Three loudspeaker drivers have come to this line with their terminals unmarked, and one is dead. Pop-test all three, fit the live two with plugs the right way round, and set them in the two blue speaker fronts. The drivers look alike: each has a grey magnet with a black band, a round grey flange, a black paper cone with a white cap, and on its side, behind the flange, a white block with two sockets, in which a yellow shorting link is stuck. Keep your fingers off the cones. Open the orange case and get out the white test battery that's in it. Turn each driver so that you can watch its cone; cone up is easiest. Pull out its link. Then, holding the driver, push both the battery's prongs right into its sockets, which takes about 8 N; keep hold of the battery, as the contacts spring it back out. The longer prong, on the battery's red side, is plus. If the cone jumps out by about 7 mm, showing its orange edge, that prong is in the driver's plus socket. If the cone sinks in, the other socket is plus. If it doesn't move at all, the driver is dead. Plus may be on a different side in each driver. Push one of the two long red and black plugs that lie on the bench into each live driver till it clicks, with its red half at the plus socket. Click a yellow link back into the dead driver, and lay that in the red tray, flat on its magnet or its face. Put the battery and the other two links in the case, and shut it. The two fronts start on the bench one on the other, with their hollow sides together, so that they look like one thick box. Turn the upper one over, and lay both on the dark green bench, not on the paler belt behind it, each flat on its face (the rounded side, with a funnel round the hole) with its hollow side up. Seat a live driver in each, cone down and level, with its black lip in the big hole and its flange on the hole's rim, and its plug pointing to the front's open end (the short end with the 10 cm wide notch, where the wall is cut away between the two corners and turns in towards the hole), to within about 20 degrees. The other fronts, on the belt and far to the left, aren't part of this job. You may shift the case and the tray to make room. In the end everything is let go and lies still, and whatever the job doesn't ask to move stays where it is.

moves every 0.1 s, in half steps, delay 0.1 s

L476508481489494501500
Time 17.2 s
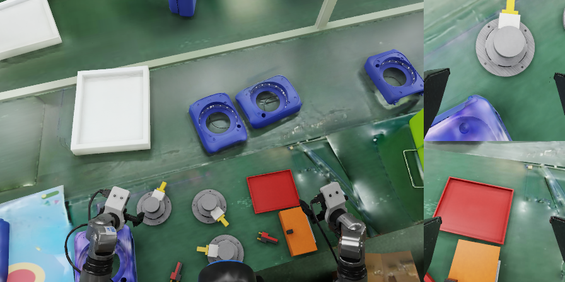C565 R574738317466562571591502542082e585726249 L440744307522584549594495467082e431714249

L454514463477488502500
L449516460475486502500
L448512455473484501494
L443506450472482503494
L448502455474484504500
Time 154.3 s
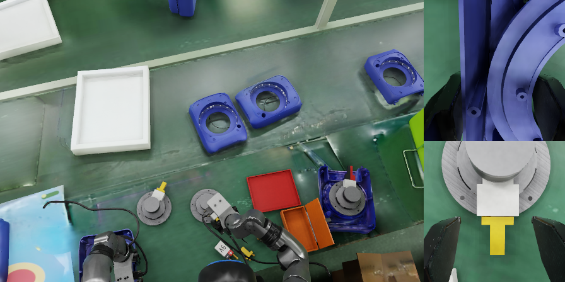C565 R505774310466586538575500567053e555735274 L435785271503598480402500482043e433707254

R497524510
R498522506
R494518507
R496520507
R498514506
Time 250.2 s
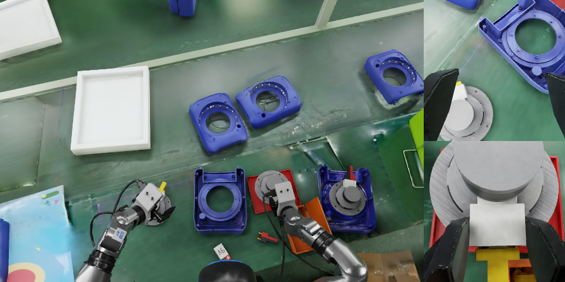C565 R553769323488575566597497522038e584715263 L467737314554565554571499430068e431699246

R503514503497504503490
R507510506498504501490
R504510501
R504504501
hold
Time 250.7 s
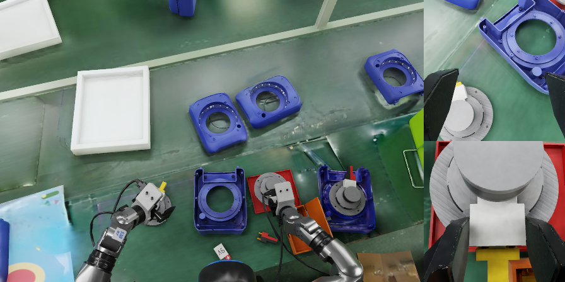C565 R553772323488577563598499520038e583718263 L467737314554565554572499430068e431699247

hold
hold
hold
hold
hold
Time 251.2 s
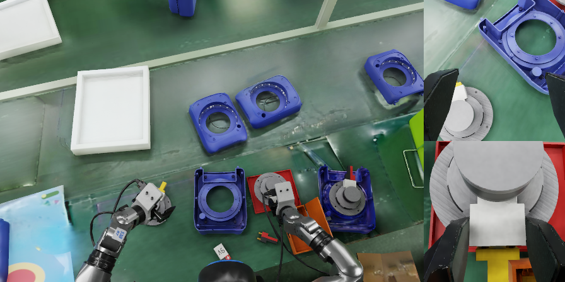C565 R553772324487577563598500520038e583718263 L467737314554565554572499430068e431699247

hold
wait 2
R502514501
R502526501501500502490
R503530503
R500526500
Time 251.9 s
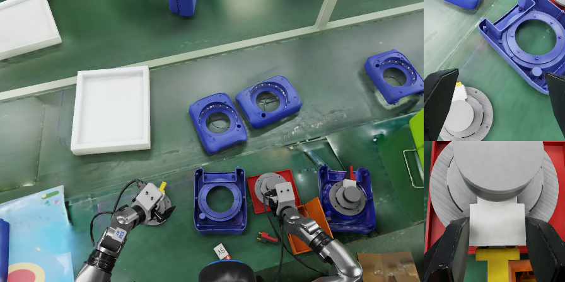C565 R554774324487576563598501519038e583719262 L467737314554565554572499430068e431699247

R499520502502498501490
R500520500
R498516499
R498516499
R496516499
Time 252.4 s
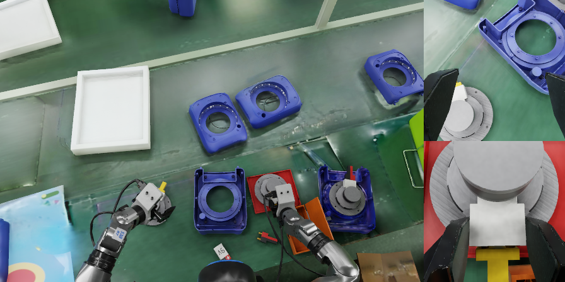C565 R554778324486575564598501520038e582722262 L467737314554565554572499430068e431699247

R497516497
R497510497
R497506497
R497504497
R497504497
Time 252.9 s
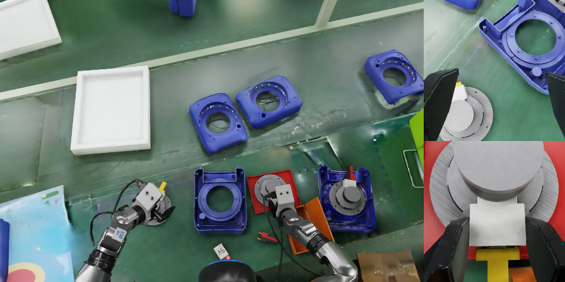C565 R554780324486575564598501520038e581723262 L467737314554565554572499430068e431699247

R497504497
R497504497
R499504498
R499504498
R499504498
R499504498
R499504498
R499504498
R499502498
R499502496500500500515
R499502496500500500515
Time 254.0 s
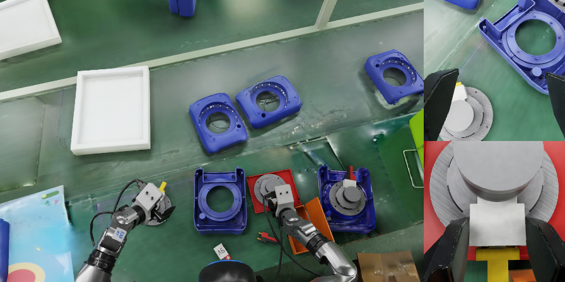C565 R554780324486575565598501520039e581723262 L467737314554565554572499430068e431699247

R499502498500500500512
R500494506
R502492507
R502492507
R502494507
R504474491 L480522499
R509458475 L459544499
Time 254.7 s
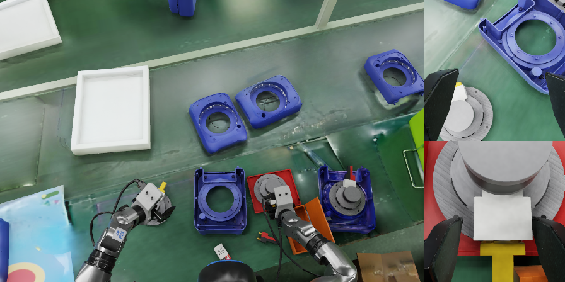C565 R554780324486575565598500521051e582721261 L467738314554564554572498430068e431700246

R503452464 L446556500
R495454464502492507500 L442554501
R495454465508484510500 L440552501501498502500
R494456469511480511500 L442552501
R490454475513478512507 L446556500501498502500
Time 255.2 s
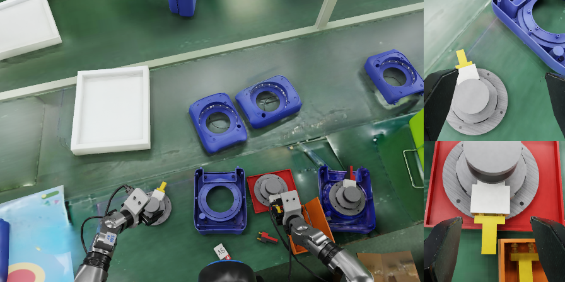C565 R557770317482573566597500525051e587713256 L456749313554565554572497431068e431702246

R491454481517476513507 L448562501
R494456482518476511500 L452562500501496502500
R494452484517474513506 L465568501
R494446484519472513506 L475574500
R495454486516478510500 L484562500
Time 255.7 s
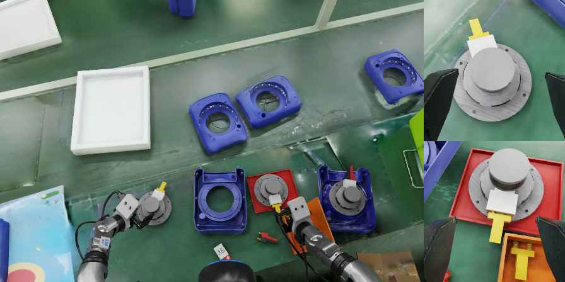C565 R557760312465563570591504542061e590703249 L447764314553565555573497432068e431709249

R495448488520474511506 L484532498
R496442484521470514505 L488510497
R501460488516480510500 L493504494
R503462490514482510500 L495504495
R505464489512482509500 L495504495
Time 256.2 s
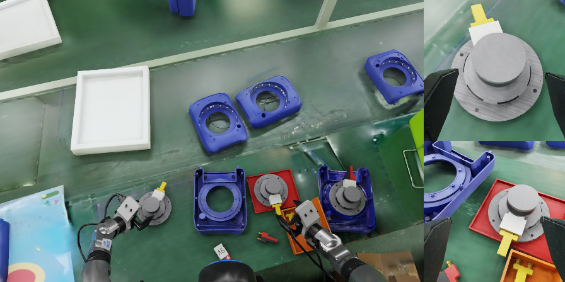C565 R554748309445547568579504561067e589694247 L446769314553564556574499432068e432713251

R512466487513482507500 L495504495
R510480492507492506500 L497502495
R512484495505494503500 L497500497
R512486493503494503500
R514488493503494503500
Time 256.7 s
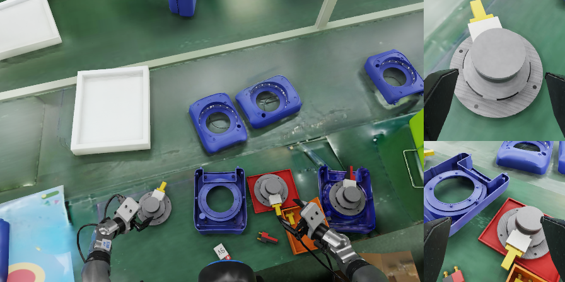C565 R554741307434539564570501571067e588691247 L446770313552565555574498432068e432713251

R514490493503496503500
R514492493503498503500
R514492493503498503500
R514492493503498503500
R516496496
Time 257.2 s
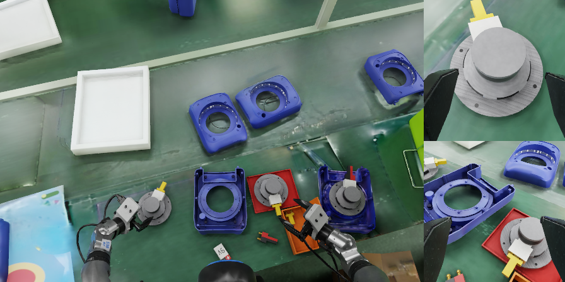C565 R554737306429534562566500575067e587690247 L445770313552565555574498432068e432713251

R515502498
R515506500
R515508500496504499500
R515508500496504499500
R515508500496504499500
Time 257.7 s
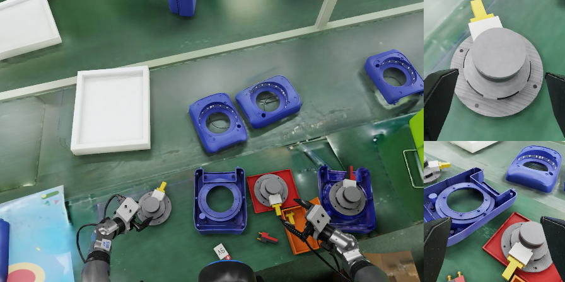C565 R555736306428533561565499576067e587689247 L445770313552565555574498432068e432713251

R511508499
R506506500
R504504501
hold
hold
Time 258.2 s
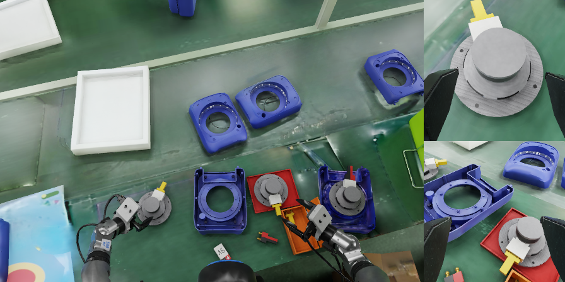C565 R556737306429534562566500575067e587689247 L445770313552565555574498432068e432714251

hold
hold
L506512510511498490500
L510524517524498481500
L508516519521496483500
L502504523520496489500
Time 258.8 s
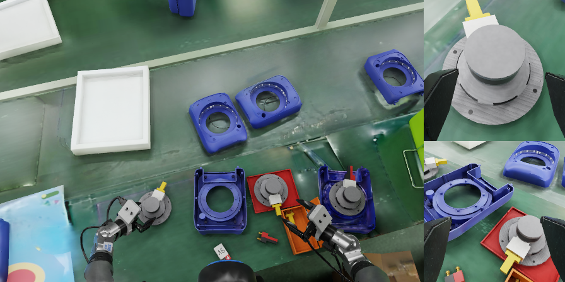C565 R556737306429534562566500575067e587690247 L447774314557557559573497432068e433719252

L505504522515498491500
L509512519513498491500
L505508514510498494500
L505508512505498497500
L505508512
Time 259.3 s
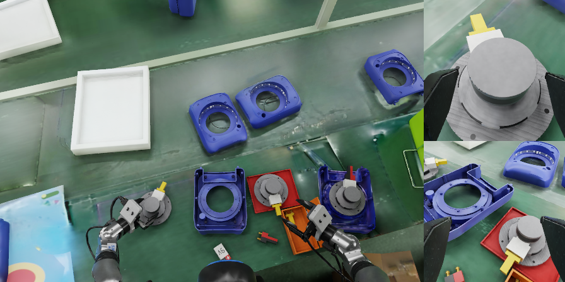C565 R556737306429534562566500575067e587690247 L449775318559550564574499433068e436725254

L510508511
L509508513
L508508508
L505506505
L503502503
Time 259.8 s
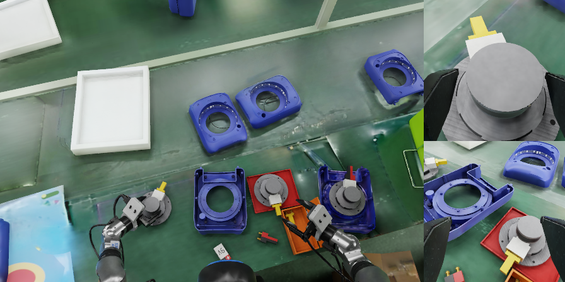C565 R556737306429534562566500575067e587690247 L450777320558549564574500433068e438727256

L503502503501500498460
L504500501501500498460
L503500503501498498460
L504500501501498498460
L500500500500500500460
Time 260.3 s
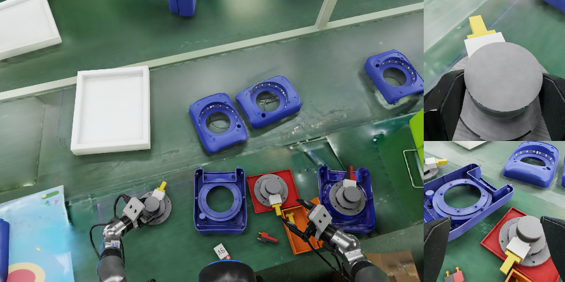C565 R556737306429534562566500575067e587689247 L451777320559549564574499433052e438727256

L500500500500500500460
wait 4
R474486489500492500493
R448472478499482502493
R430462469501474504500
R426460468501472504485
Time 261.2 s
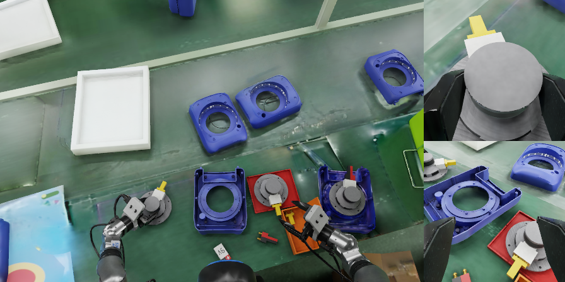C565 R550734303424534556560500580061e586686247 L451777320559549565574499433052e438727256

R424462466499472504486
R424464466497472503493
R449478474497482503500
R450480468496480501483 L500474500501500502490
R447480459496474501483 L499448502503500505490
